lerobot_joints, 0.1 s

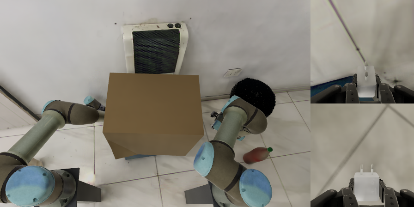R joints 47 22 52 -164 -90 98, 560 -606 62, 0 0 -100, 73 -69 0, 42. L joints 77 31 35 -151 -125 99, 593 270 64, -14 -56 -82, 97 -24 0, 30. Camera -50 14 1567, 48 -6 -88, 1 -100 7
{"right_j1.pos": 47.3, "right_j2.pos": 21.9, "right_j3.pos": 52.5, "right_j4.pos": -164.3, "right_j5.pos": -90.2, "right_j6.pos": 97.9, "right_grip.pos": 48, "left_j1.pos": 76.7, "left_j2.pos": 30.7, "left_j3.pos": 35.2, "left_j4.pos": -150.9, "left_j5.pos": -125.3, "left_j6.pos": 99.3, "left_grip.pos": 34}

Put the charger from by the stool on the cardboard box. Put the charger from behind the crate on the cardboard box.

{"right_j1.pos": 48.0, "right_j2.pos": 17.7, "right_j3.pos": 59.6, "right_j4.pos": -167.3, "right_j5.pos": -90.1, "right_j6.pos": 98.6, "right_grip.pos": 3, "left_j1.pos": 77.2, "left_j2.pos": 25.5, "left_j3.pos": 44.2, "left_j4.pos": -154.3, "left_j5.pos": -125.2, "left_j6.pos": 99.9, "left_grip.pos": 0}
